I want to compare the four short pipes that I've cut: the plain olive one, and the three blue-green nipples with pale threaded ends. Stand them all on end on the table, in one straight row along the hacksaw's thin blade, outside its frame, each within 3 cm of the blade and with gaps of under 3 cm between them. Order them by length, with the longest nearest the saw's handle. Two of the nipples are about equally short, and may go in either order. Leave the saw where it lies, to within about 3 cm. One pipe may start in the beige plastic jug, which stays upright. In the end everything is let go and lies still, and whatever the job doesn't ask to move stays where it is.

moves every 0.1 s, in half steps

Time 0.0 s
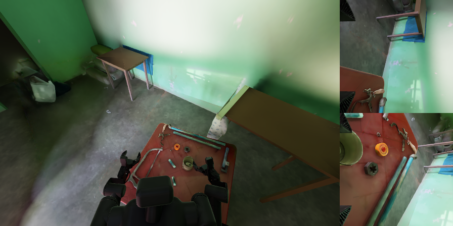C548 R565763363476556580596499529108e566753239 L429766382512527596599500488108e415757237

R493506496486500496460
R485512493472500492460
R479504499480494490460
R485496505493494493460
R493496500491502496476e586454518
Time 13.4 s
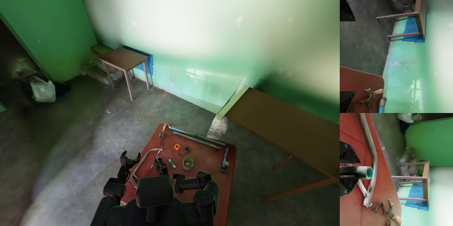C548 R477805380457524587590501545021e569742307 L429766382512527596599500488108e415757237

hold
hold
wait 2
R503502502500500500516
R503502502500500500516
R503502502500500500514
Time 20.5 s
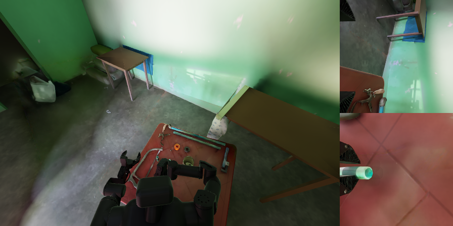C548 R481805321485593467590499456020e570731317 L429766382512527596599500488108e415757237

R493456526529480488490
R491466525531478489490
R495474530533480490490e475452543
R493476533533478490490e472444546
R496478543535478490490
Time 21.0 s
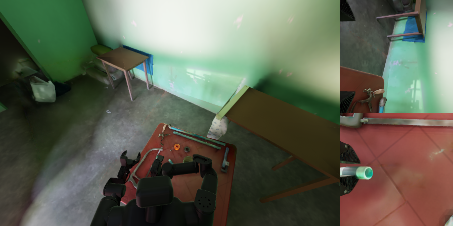C548 R480798329498600494596500473021e564722326 L429766382512527596599500488108e415757237

R493480543534478491490
R495484544533478493490e475450531
R493486548532478495490e474444533
R496488554535480494490
R494490553535480497490
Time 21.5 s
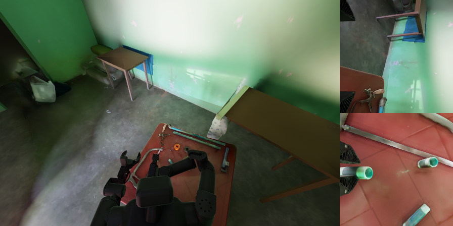C548 R478794342502597525600500492021e558712333 L429766382512527596599500488108e415757237

R493496548533478497490e481460519
R493498548532478499490e479458517
R495496552536480499490
R497500548535480501490
R496506540532480502490
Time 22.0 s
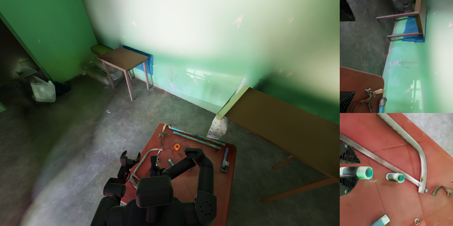C548 R476793355494584553599501511021e555707335 L429766382512527596599500488108e415757237

R497508541532480502490
R495510537531480503490
R498512537532482506490
R498516529532480506490
R500520522529480507490
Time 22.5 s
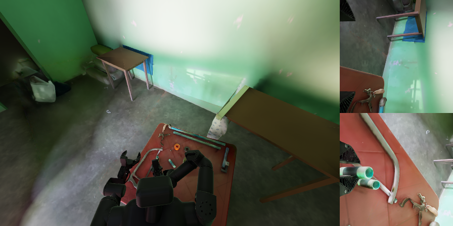C548 R474794365477563574596501529021e556710334 L429766382512527596599500488108e415757237

R501516510517490504490
R505516508517490504490e515532484
R494510513522486510490e520540480
R509522508514492504490
R504518505509494504490
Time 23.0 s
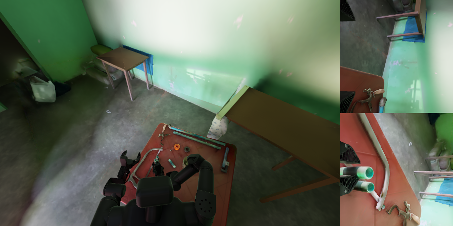C548 R473797368466549580592500539021e558717331 L429766382512527596599500488108e415757237

R498512506508494505490
R500514504508496503490
R500512504508496503490
R496512502507494504490e513524484
R499510502505496503490e514520485
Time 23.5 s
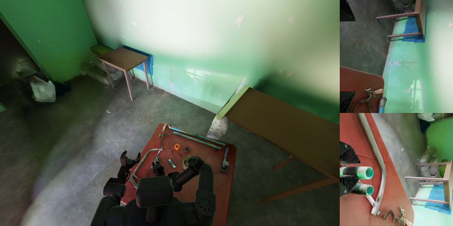C548 R473800369461542582590500544021e559721328 L429766382512527596599500488108e415757237

R505506503
hold
hold
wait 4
R500502496
R501506491
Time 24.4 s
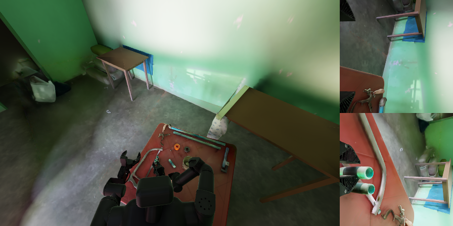C548 R473800369460541582590500543021e560723327 L429766382512527596599500488108e415757237

R504506491
R502510494
R501514498
R499512497
R498510496
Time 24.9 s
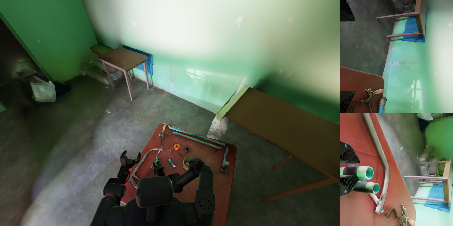C548 R474803369461541582590500543021e560725326 L429766382512527596599500488108e415757237

R498512496
R498510496e508512491
R496512495e509512489
R500514500
R500510500
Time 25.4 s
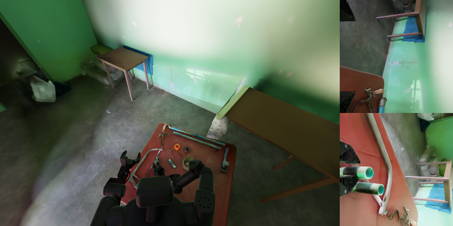C548 R473805368461542582590500543021e560727324 L429766382512527596599500488108e415757237

R498508499
R497510498
R497510498
R500500500
R500500500
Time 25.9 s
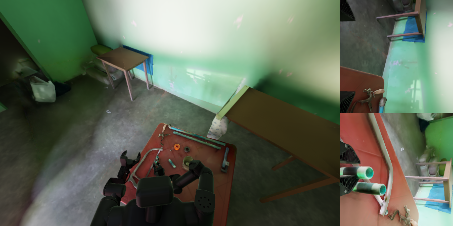C548 R473806368460541582590500543021e560728324 L429766382512527596599500488108e415757237

hold
hold
hold
R502500501500500500516
R500500500502500501516
R500500500500500500514
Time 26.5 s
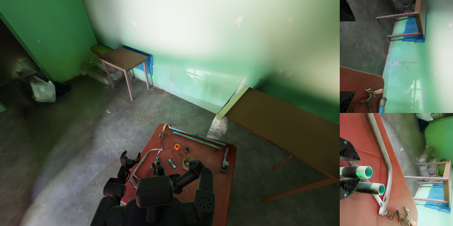C548 R473806369460541582590500543032e560728324 L429766382512527596599500488108e415757237

R501502498500500500506
hold
hold
hold
hold
R508490484
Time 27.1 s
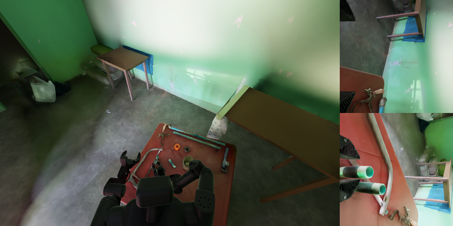C548 R473806369460541582590500543036e560728324 L429766382512527596599500488108e415757237

R519480467497500498500
R529476466482498491500
R532472473471496486500
R534466491469494485500
R535470501469492485500e555416514
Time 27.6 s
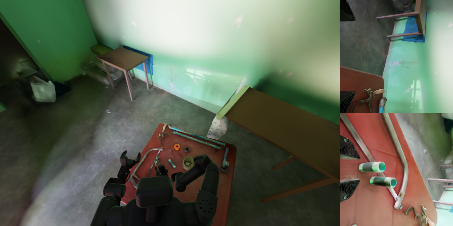C548 R480803360463560571589501546036e569715328 L429766382512527596599500488108e415757237

R539472513470494483500e551416506
R540474523470496483500
R540474530472494484512
R544476535473494483512
R544480538471496482509
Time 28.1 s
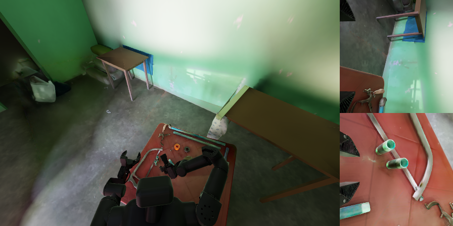C548 R492801361472585546586501551044e577694330 L429766382512527596599500488108e415757237

R543482544473496483500
R540488545474494481500e478454512
R538492541473494480500e463468517
R516492527486498489500
R513494525488498490500
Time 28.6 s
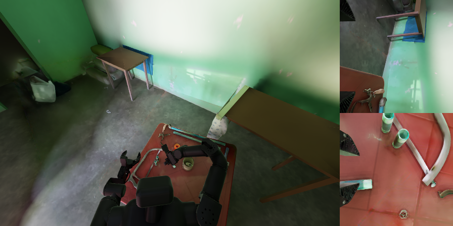C548 R503801368487597520584500554047e571683334 L429766382512527596599500488108e415757237

R520504513476494485500
R517498525484496487500
R512502518484498487500
R513508509481496485500
R509506513483496486500
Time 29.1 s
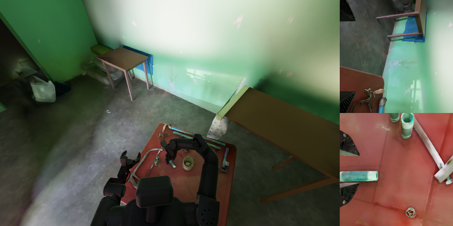C548 R508802371498600502582500558047e557682338 L429766382512527596599500488108e415757237

R506506506491498492500
R504508505493498493500e475522505
R506512499488498492500e466530504
R496512500488500492500
R497512501489498491500
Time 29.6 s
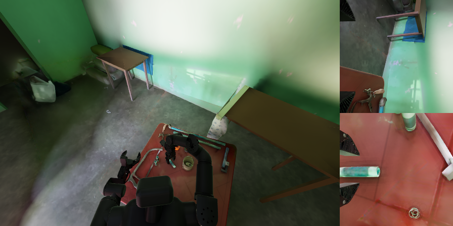C548 R509804372506599492581500559047e548687339 L429766382512527596599500488108e415757237

R498508499492498495500
R500504500e493520500
Re506514499
R494502498
hold
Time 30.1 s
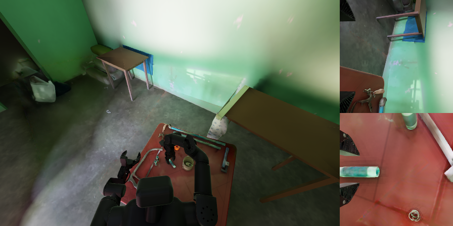C548 R510805372508599490581500559047e544690339 L429766382512527596599500488108e415757237

hold
hold
hold
R503514495
R508530488
R509542487
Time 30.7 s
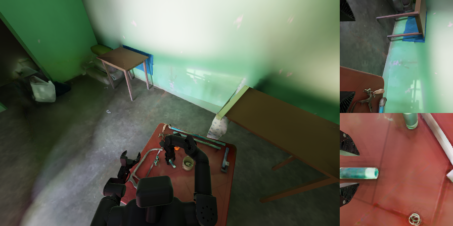C548 R510809371508599490580500559047e544692339 L429766382512527596599500488108e415757237

R509546489
R504528493498500499460e505532496
R502510494498500499460e507522497
R497502498499502502463
R502500501499500502481
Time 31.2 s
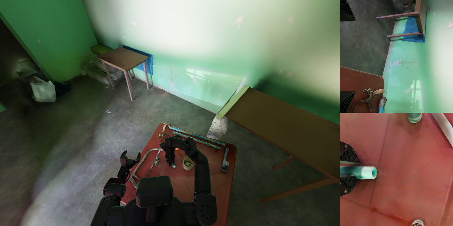C548 R511813370508599489580500560021e545696339 L429766382512527596599500488108e415757237

R502500501500500500481
R502500501500502500480
R498482499
R498462499
R490442501512500508490
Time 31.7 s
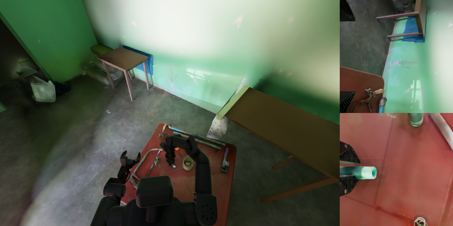C548 R510809369507599491581499559021e549694338 L429766382512527596599500488108e415757237

R483436501522502514490
R478444493525504521490e614478478
R472454492528502523490e608496470
R468464484528502523490
R465470480528502523490
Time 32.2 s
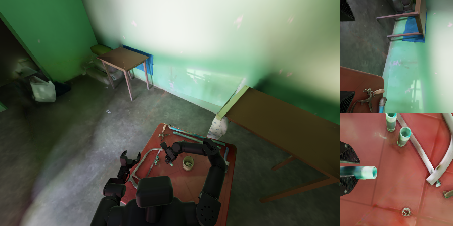C548 R505797369492599514583499556021e571689333 L429766382512527596599500488108e415757237

R460474477528504523490
R459478476527504520490
R452484474527502520490
R452486474529502521490
R453492470527502520490
